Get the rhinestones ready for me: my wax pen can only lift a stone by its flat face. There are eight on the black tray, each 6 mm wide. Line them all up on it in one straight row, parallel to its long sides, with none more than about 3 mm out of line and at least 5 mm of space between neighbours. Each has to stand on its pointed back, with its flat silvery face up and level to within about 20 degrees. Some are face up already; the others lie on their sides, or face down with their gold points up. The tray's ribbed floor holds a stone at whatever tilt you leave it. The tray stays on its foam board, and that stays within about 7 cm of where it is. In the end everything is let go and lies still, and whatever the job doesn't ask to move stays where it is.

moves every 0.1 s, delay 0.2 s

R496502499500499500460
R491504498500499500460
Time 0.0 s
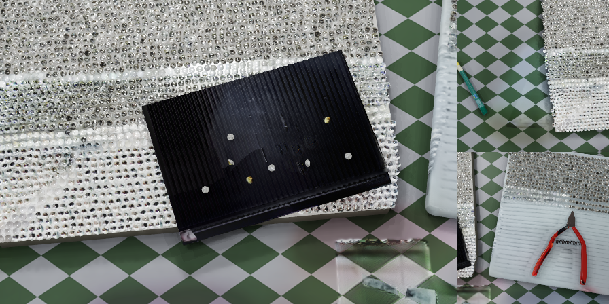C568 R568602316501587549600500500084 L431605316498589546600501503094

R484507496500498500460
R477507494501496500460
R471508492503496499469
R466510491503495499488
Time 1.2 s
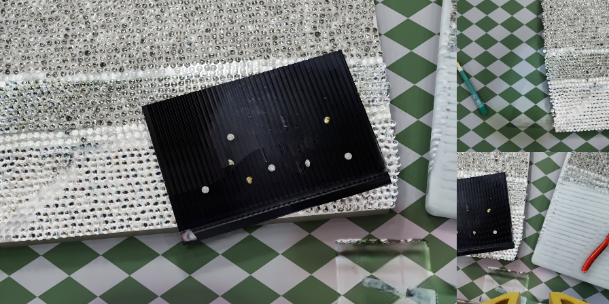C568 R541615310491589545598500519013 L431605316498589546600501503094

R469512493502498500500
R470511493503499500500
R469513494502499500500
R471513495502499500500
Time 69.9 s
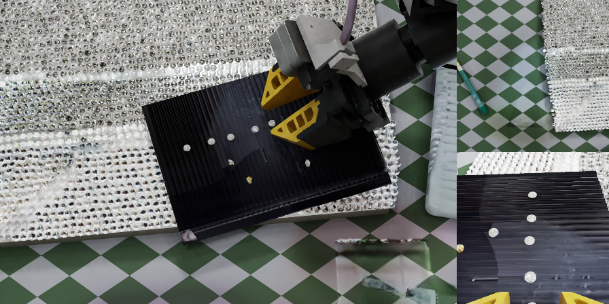C568 R506672326416548473471502596024 L431605315498589546600501503094

R497467471502511493500
R499479463499514491495
R500491463495514490495
R502502470491511491500
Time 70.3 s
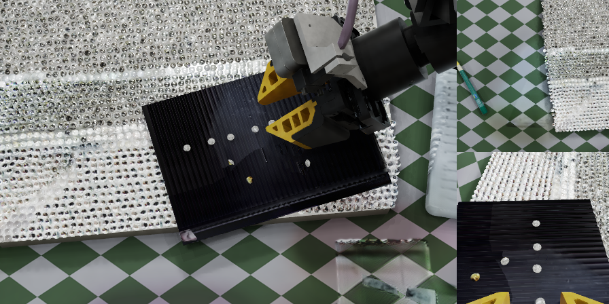C568 R504662321416551485478493597023 L431605315498589546600501503094

R502511478491508493500
R502515486495505495500
R501515487497502496500
R500512488498501497500
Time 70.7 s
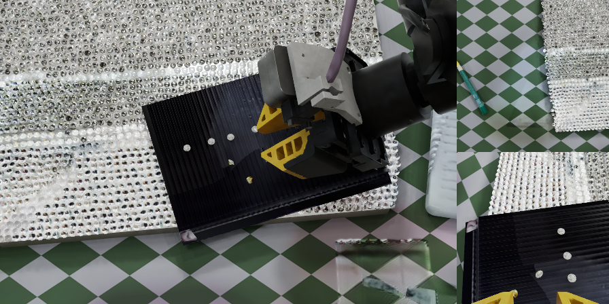C568 R504665315417555490487499599020 L431605315498589546600501503094

R500511489498500497500
R500512489497500497500
R500514490498500497500
R500516489497500497500
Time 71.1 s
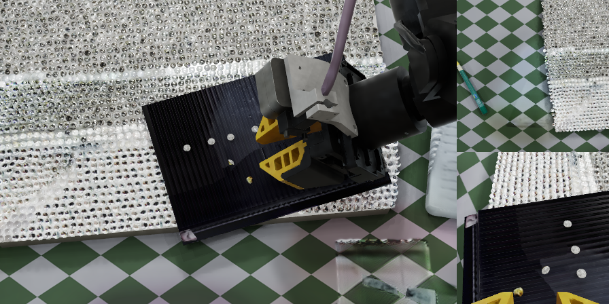C568 R504666315417555490488499599020 L431605315498589546600501503094

R501516488496500497500
R501513489497500497500
R501510490497500497500
R501509490497500497500
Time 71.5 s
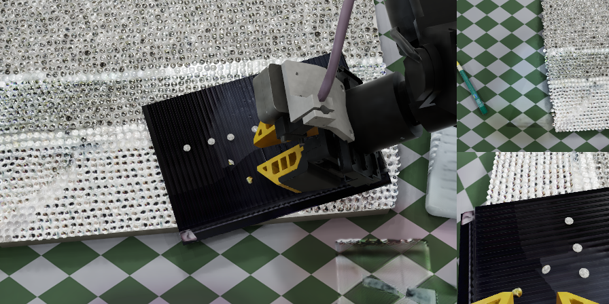C568 R503668314417555491488499599020 L431605315498589546600501503094

R502508490497500497500
R502508490497500497500
R501506492498500497500
R501504496
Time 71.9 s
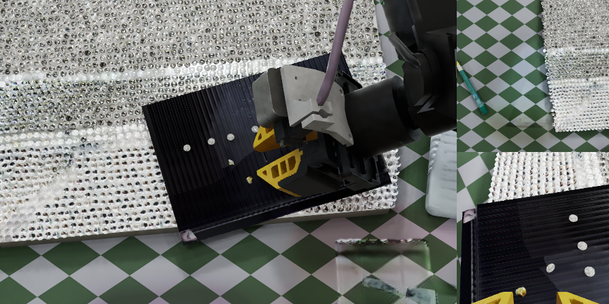C568 R503669313418556490488500599020 L431605315498589546600501503094

R501501498
hold
hold
hold
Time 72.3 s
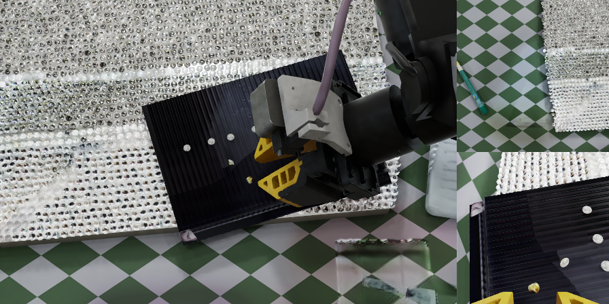C568 R504671312419557489488502599020 L431605315498589546600501503094

R500498500
R497500500
R495502500
R495501500
R495503499
R495505499
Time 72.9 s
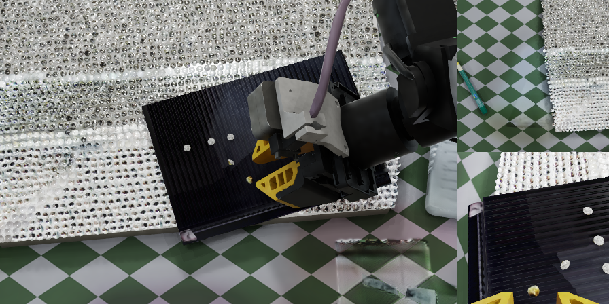C568 R503671312419557489488501599020 L431605315498589546600501503094

R494506498
R495507498
R495507498
R497507498
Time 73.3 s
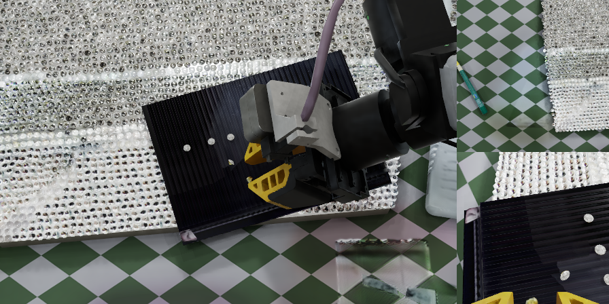C568 R501672312418557490488499599020 L431605315498589546600501503094

R499507498
R500506498
R500505499
R500505499
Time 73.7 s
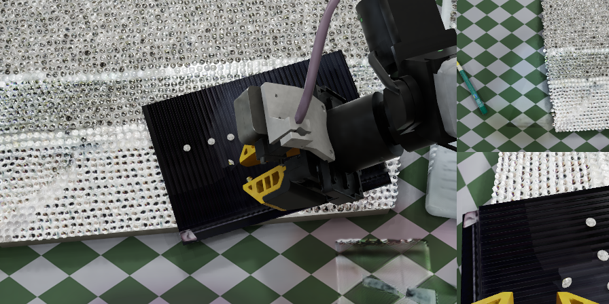C568 R500672312419557490488500599020 L431605315498589546600501503094

R499505499
R499504499
R500502499
R500501500
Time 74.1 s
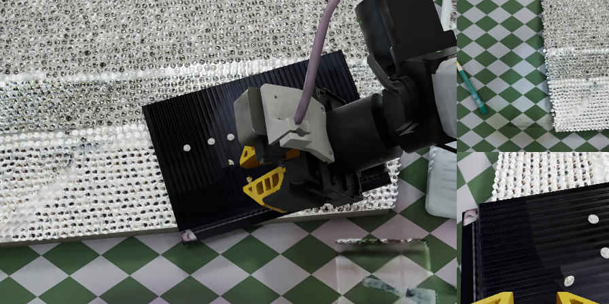C568 R500673311419557489488501599020 L431605315498589546600501503094

hold
hold
R500501500
R500502500
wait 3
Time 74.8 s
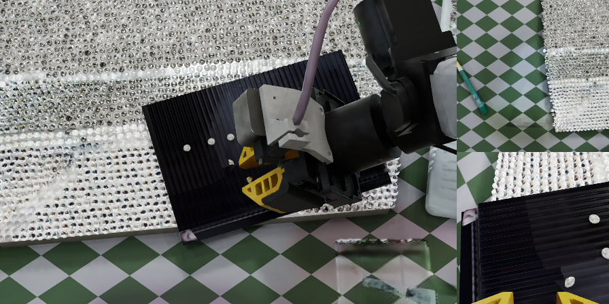C568 R500673311419557489488501599020 L431605315498589546600501503094

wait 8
R500500500
hold
hold
hold
R500500500500500500485
R500500500500500500485
R500500500500500500495
hold
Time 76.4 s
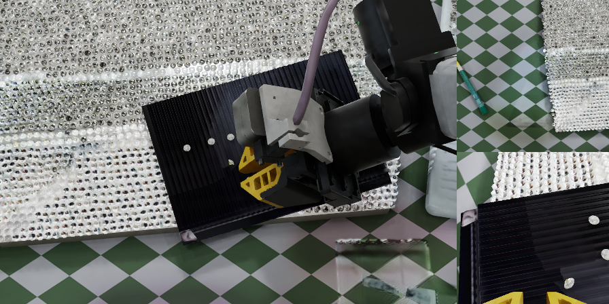C568 R500673311418557489488501599004 L431605315498589546600501503094

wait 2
R500494499
R499489499
R497480499500500499500
R496471499
R495468505506499494500
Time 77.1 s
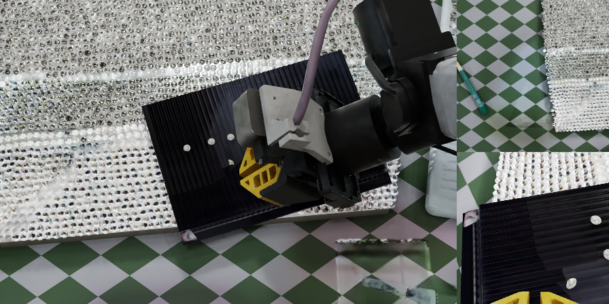C568 R500673310419557487488505599004 L431605315498589546600501503094

R494465513510498490500
R495464519513497486500
R499466523514496482500
R502471526514496480500
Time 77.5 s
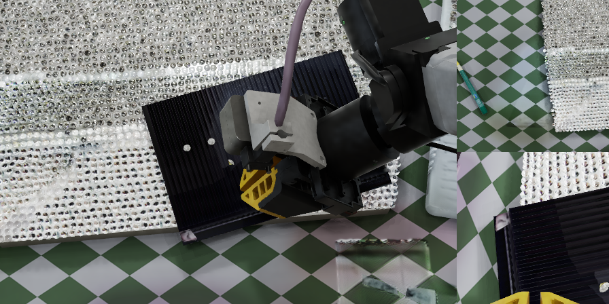C568 R500669307429568482485510598004 L431605315498589546600501503094

R504474529516496480500
R506480529516495480500
R508485528514495478500
R509490527513494477500
